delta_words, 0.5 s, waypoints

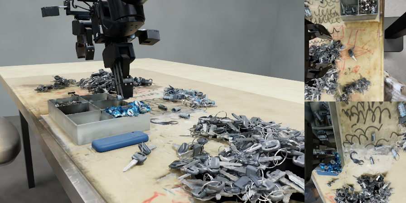R -69 153 679, 19 93 -32, 49 -37 -79, 12. L -229 90 951, 1 100 -1, -55 1 84, 68. Camera 226, 0 25 97, 100 -1 0

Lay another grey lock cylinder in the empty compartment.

R left 12 down 2 away 5 tipnear 2 ccw 1 tipright 1 close 12 L right 0 open 1
